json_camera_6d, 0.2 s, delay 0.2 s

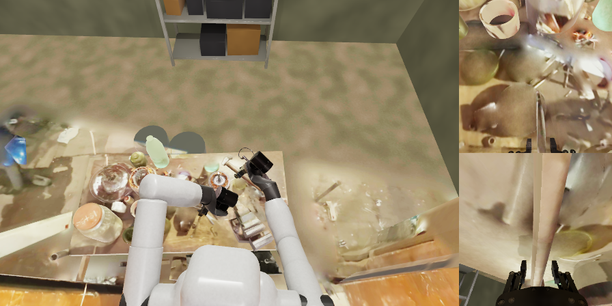R 49 94 1281, -31 23 92, -61 69 -38, 40. L -130 252 1198, -47 32 82, 26 -84 47, 30. Camera 1189, -1 -49 -87
{"right": {"position": [0.049, 0.094, 1.281], "rotation": [0.726, 0.684, 0.078, -0.612, 0.693, -0.381], "gripper": 0.040}, "left": {"position": [-0.130, 0.252, 1.198], "rotation": [-0.843, -0.436, -0.315, 0.260, -0.843, 0.471], "gripper": 0.030}}

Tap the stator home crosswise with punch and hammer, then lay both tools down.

{"right": {"position": [0.053, 0.086, 1.257], "rotation": [0.727, 0.683, 0.073, -0.612, 0.692, -0.382], "gripper": 0.042}, "left": {"position": [-0.125, 0.239, 1.175], "rotation": [-0.843, -0.438, -0.313, 0.262, -0.842, 0.472], "gripper": 0.031}}
